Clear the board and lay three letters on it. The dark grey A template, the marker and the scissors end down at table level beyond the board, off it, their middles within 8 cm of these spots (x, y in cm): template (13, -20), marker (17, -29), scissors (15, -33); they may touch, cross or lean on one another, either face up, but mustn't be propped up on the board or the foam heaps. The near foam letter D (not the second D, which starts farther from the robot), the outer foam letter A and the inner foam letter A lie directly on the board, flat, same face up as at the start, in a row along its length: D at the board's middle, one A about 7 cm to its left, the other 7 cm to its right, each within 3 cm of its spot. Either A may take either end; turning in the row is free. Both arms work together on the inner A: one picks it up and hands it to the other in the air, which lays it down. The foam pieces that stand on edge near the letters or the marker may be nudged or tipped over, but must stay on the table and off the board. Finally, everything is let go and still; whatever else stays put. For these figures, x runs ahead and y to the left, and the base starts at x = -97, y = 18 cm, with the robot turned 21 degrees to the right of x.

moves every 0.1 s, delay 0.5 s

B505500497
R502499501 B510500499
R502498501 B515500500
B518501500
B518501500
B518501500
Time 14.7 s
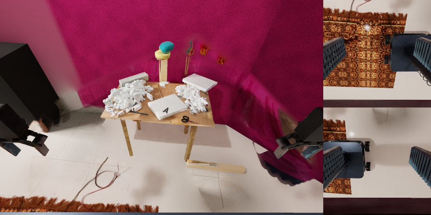C544 R608621315498600500600502500086 L393620317502600501600498499086 E500543

B518501500
B519501500
B519501500
B519501500
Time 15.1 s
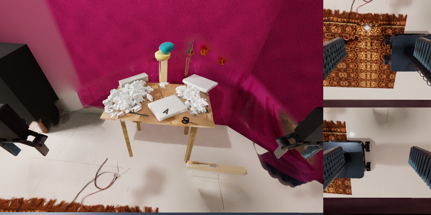C543 R603622318498600500600502500086 L389621319502600501600498499086 E500543

B519501500
B519501500
B518501500
B518501500
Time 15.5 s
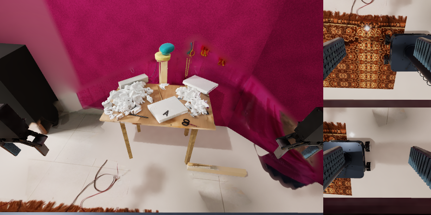C544 R610620316498600500600502501086 L396619317502600501600498500086 E500543

B518501500
B519501500
B519501500
B519501500
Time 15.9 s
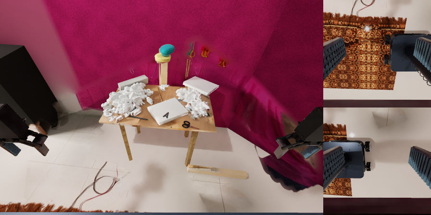C543 R609622317498600500600502501086 L394621317502600501600498500086 E500543

B519501500
B518501500
B518501500
B518501500
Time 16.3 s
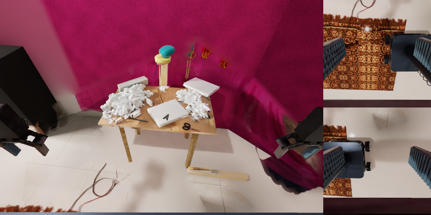C543 R609619317498600500600502500086 L395618319502600501600498499086 E500543

B519501500
B519501500
B519501500
B519501500
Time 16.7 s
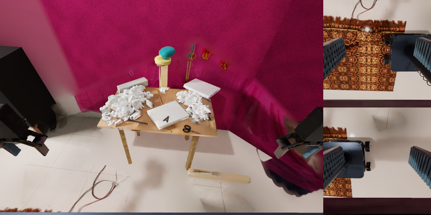C544 R608619319498600500600502501086 L394617318502600501600498500086 E500543

B519501500
B519501500
B519501500
B518501500
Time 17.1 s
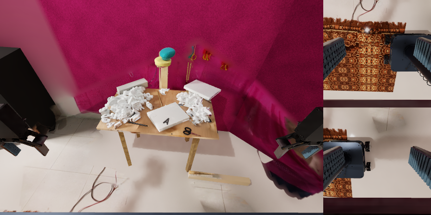C543 R613617319498600500600502500086 L398616320502600501600498499086 E500543

B518501500
B518501500
B518501500
B519502500
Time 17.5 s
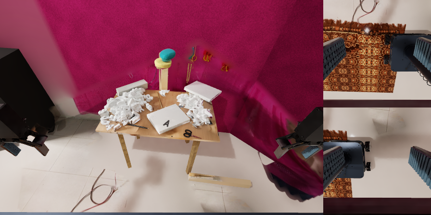C543 R606620317498600500600502500086 L392619318502600501600498499086 E500543

B519502500
B519501500
B519501500
B519501500
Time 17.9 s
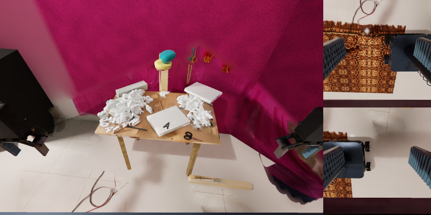C543 R608619318498600500600502500086 L394618319502600501600498499086 E500543

B518501500
B518501500
B518501500
B519501500
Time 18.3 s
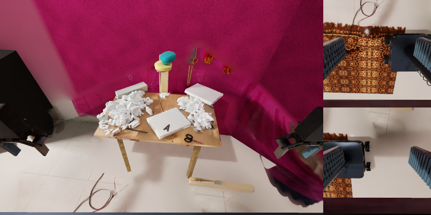C543 R608619321498600500600502501086 L393618320502600501600498500086 E500543

B519501500
B519501500
B519501500
B518501500
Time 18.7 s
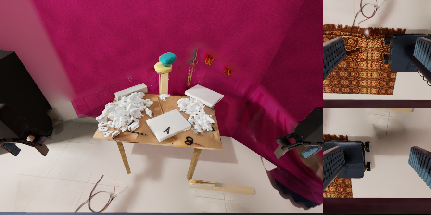C543 R608620316498600500600502501086 L393618316502600501600498500086 E500543

B518501500
B518501500
B519501500
B519501500
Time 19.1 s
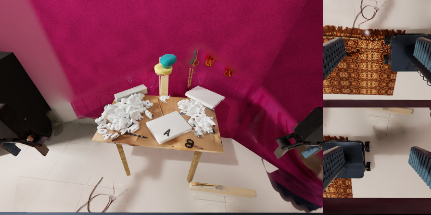C544 R606619315498600500600502500086 L392617317502600501600498499086 E500543

B519501500
B519501500
B518501500
B518501500
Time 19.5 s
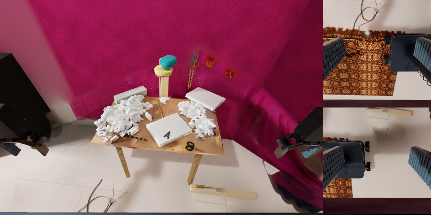C544 R609619316498600500600502503086 L395618312502600501600498502086 E500543

B518501500
B519501500
B519502500
B519502500
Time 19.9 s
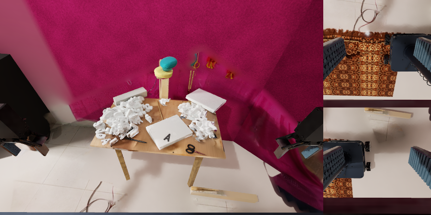C543 R609620320498600500600502501086 L395618320502600501600498500086 E500543

B519501500
B519501500
B519501500
B519501500
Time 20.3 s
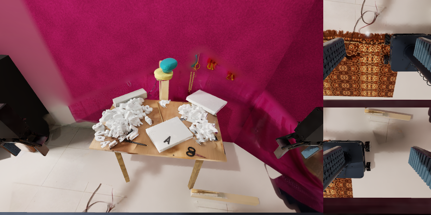C543 R608619318498600500600502502086 L394617316502600501600498501086 E500543

B518501500
B518501500
B518501500
B518501500
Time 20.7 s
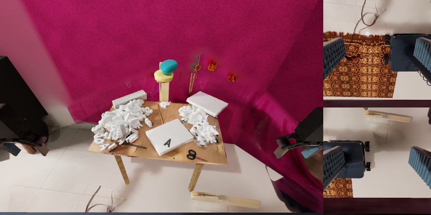C543 R609622321498600500600502501086 L395621320502600501600498500086 E500543

B519501500
B519501500
B519501500
B519501500
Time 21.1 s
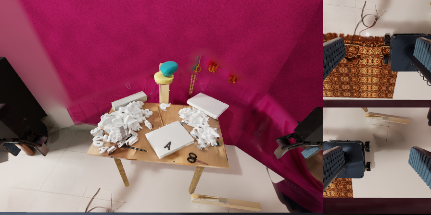C543 R608621318498600500600502500086 L393620319502600501600498499086 E500543

B519501500
B518501500
B518501500
B518501500
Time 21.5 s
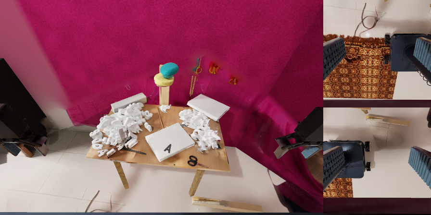C543 R610619318498600500600502501086 L396618319502600501600498500086 E500543

B519501500
B519501500
B519501500
B519501500
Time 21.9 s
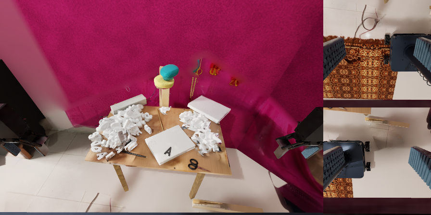C543 R608624320498600500600502501086 L393623319502600501600498500086 E500543

B518501500
B518501500
B518502500
B519502500
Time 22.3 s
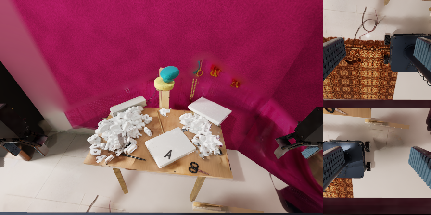C543 R605621316498600500600502499086 L391619321502600501600498498086 E500543

B519501500
B519501500
B519501500
B519501500
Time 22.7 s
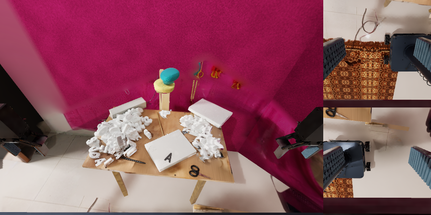C544 R608624315498600500600502500086 L394623318502600501600498499086 E500543

B519501500
B519501500
B518501500
B518501500
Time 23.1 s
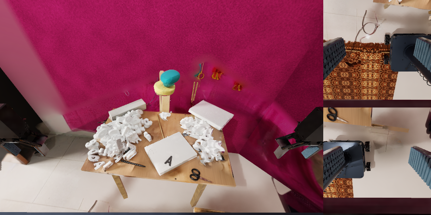C543 R607619315498600500600502500086 L392617318502600501600498499086 E500543

B518501500
B518501500
B519501500
B519501500
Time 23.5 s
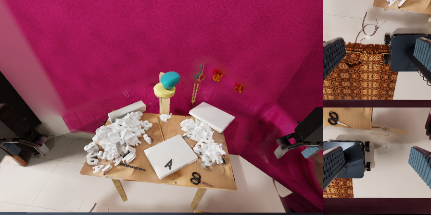C543 R609622316498600500600502501086 L395621316502600501600498500086 E500543

B519501500
B519501500
B519501500
B518501500
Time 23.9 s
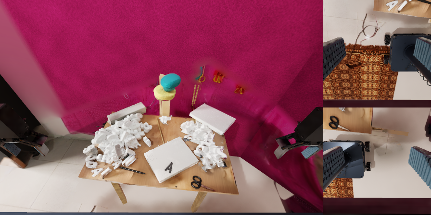C544 R608621315498600500600502501086 L393620316502600501600498500086 E500543

B518501500
B518501500
B519501500
B519501500
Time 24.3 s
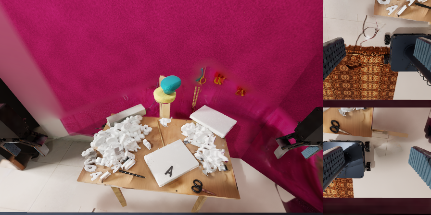C543 R604617315498600500600502501086 L390615315502600501600498500086 E500543

B519501500
B519502500
B519502500
B519501500
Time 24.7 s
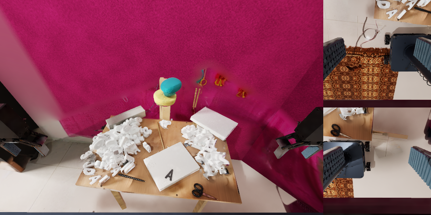C543 R609618318498600500600502501086 L394617319502600501600498500086 E500543

B518501500
B518501500
B518501500
B519501500
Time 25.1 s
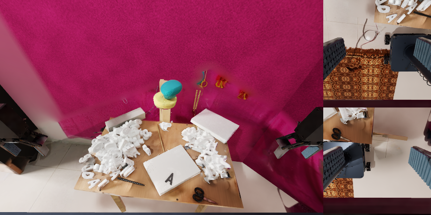C543 R607615320498600500600502501086 L393614321502600501600498500086 E500543

B519501500
B519501500
B519501500
B513501500
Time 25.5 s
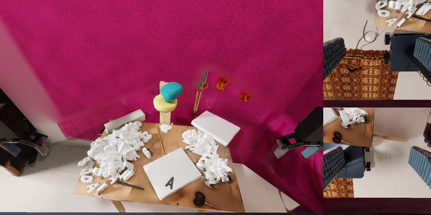C543 R606621316498600500600502500086 L391620318502600501600498499086 E500543

B508501500
hold
hold
hold
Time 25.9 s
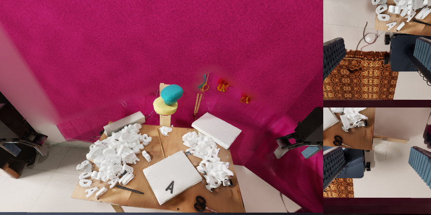C543 R608619316498600500600502500086 L394618318502600501600498499086 E500543

hold
R491507503
R482513507
R473520511500500500496
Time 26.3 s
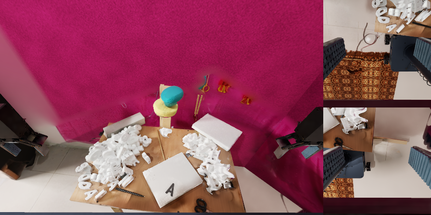C543 R608617314498600500600502499086 L394616318502600501600498498086 E500543

R467525514
R459531516502501500492
R454535518504503500494
R451536518506505499493
R450537516508506499500
R449538513509506499493
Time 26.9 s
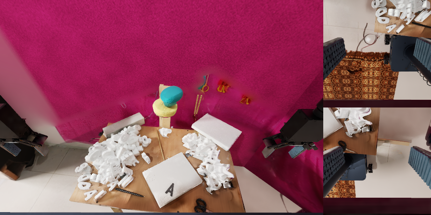C543 R598624319498600501600502498083 L394616318502600501600498498086 E500543

R449538510509507498495
R448538505509506498493
R447538502509506498500
R447538497509506498493
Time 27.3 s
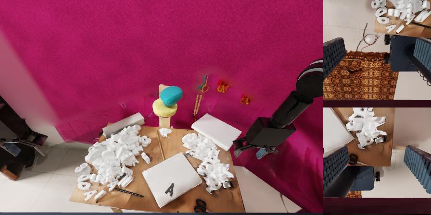C543 R579639328499599510599502488073 L394616318502600501600498498086 E500543

R446539493509506497495
R447538487508506497492
R448536483508506497500
R448536480508507497493
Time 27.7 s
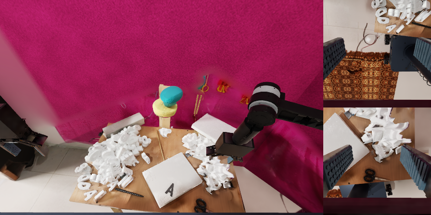C543 R558655331504597524597501476065 L394616318502600501600498498086 E500543

R447536478508507497500
R452534479507506497494
R458531482506505497500
R465528484503503498495
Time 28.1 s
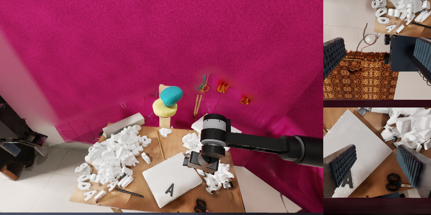C543 R537671328513593535594501465056 L394616318502600501600498498086 E500543

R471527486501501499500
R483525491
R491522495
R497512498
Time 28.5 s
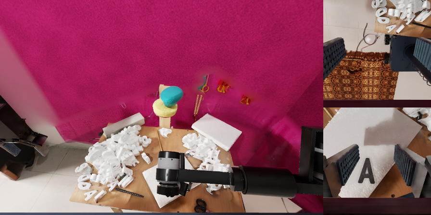C543 R518686321521587544590501456049 L394616318502600501600498498086 E500543

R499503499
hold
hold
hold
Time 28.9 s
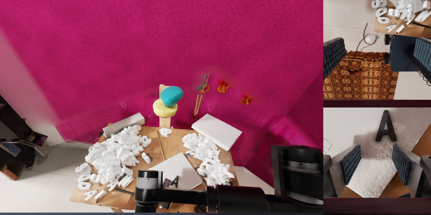C543 R510696318522587544589500455046 L394616318502600501600498498086 E500543

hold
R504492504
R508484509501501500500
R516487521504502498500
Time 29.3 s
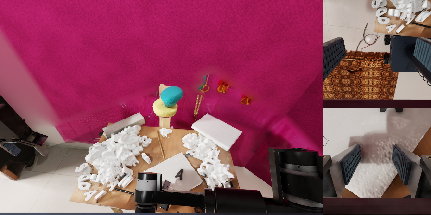C543 R510697317522587544589500455046 L394616318502600501600498498086 E500543

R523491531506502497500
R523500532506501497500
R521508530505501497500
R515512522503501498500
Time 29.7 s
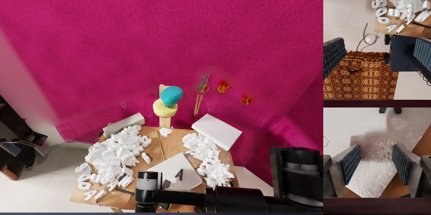C543 R511694319523587544589500454046 L394616318502600501600498498086 E500543

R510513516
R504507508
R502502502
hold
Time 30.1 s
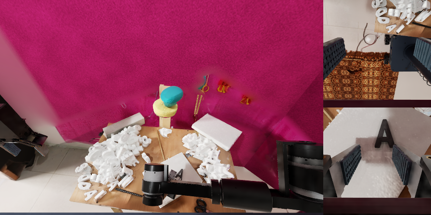C543 R519693331527582551588501452046 L394616318502600501600498498086 E500543

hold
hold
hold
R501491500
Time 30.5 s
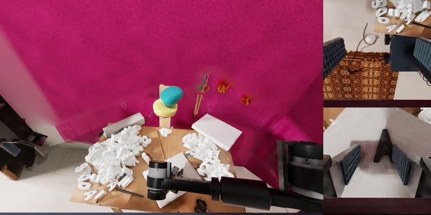C543 R522696336528581552588500452046 L394616318502600501600498498086 E500543

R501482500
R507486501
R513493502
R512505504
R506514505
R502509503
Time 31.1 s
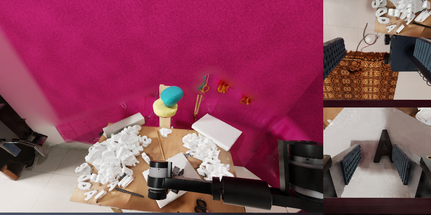C543 R523695335528581551588500452046 L394616318502600501600498498086 E500543

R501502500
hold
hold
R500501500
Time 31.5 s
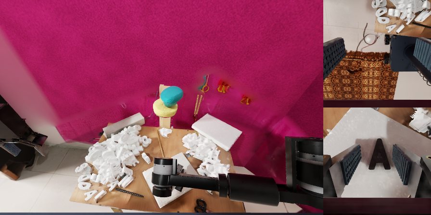C543 R527694337528581552588500452046 L394616318502600501600498498086 E500543

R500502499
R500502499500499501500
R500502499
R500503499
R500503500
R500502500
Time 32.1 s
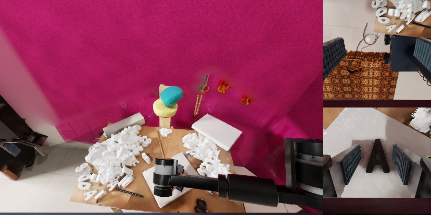C543 R527695337528581551588500452046 L394616318502600501600498498086 E500543

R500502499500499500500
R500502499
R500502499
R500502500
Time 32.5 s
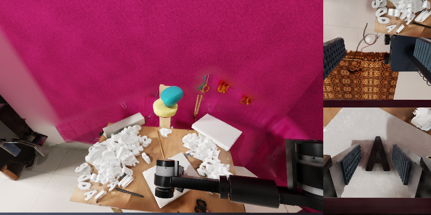C543 R527696337527581552588501453046 L394616318502600501600498498086 E500543

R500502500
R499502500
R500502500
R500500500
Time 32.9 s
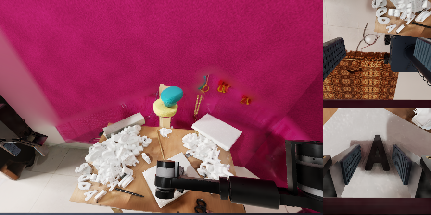C543 R527697336527581552588501453046 L394616318502600501600498498086 E500543

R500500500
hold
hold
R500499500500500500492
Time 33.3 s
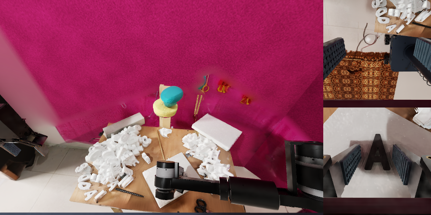C543 R527698336526581552589501454046 L394616318502600501600498498086 E500543

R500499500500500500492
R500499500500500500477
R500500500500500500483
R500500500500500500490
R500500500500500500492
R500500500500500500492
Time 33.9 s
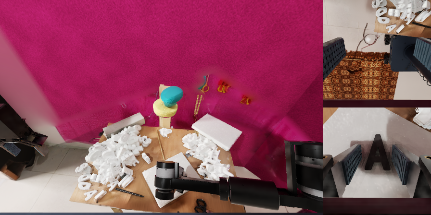C543 R527697337526581552589501454037 L394616318502600501600498498086 E500543

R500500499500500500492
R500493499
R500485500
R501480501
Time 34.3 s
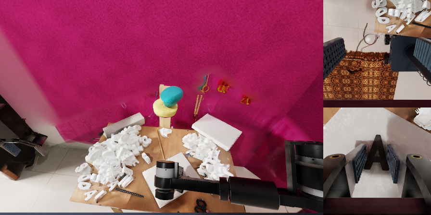C543 R526697337526581553589501454030 L394616318502600501600498498086 E500543

R501477501
R500486500
R500496501
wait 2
R495491502499499499506
